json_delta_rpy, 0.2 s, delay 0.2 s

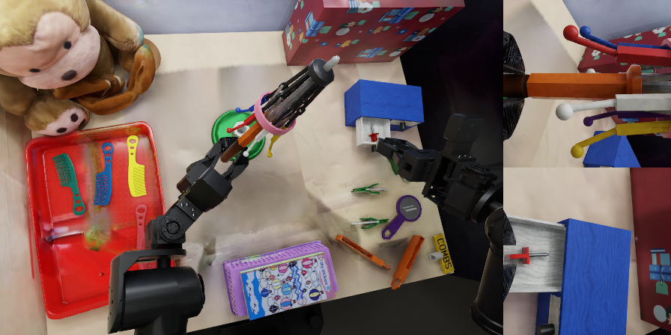R 452 -337 103, 61 -5 -79, -9 -100 0, 17. L 471 45 143, 64 -65 -41, -75 -64 -15, 22. Camera 325 142 731, 16 -19 -97, -15 -97 17

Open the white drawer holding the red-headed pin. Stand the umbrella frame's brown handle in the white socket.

{"right": {"position": {"x": 0.5, "y": 1.0, "z": 0.7}, "rotation": {"roll": 0.1, "pitch": 0.0, "yaw": 0.0}, "grip": 0.18}, "left": {"position": {"x": 21.2, "y": -12.6, "z": 1.7}, "rotation": {"roll": -7.3, "pitch": -3.2, "yaw": 2.1}, "grip": 0.00}}
